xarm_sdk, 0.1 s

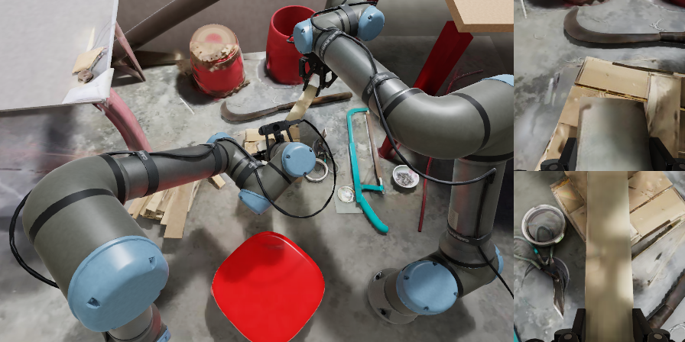R 626 -169 192, -32 19 -93, 50 87 1, 43. L 415 -27 145, 57 18 -80, 31 -95 0, 65. Camera -96 3 999, 46 1 -89, 1 -100 -1
right.set_servo_cartesian([625.7, -169.5, 191.9, 179.7, -21.8, 150.0])
right.set_gripper_position(416)
left.set_servo_cartesian([414.5, -26.9, 144.9, 179.9, -36.9, 17.9])
left.set_gripper_position(631)

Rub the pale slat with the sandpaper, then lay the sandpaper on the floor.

right.set_servo_cartesian([625.6, -169.5, 191.8, 179.6, -21.8, 150.0])
right.set_gripper_position(31)
left.set_servo_cartesian([416.9, -38.9, 167.9, 179.0, -37.5, 5.4])
left.set_gripper_position(245)
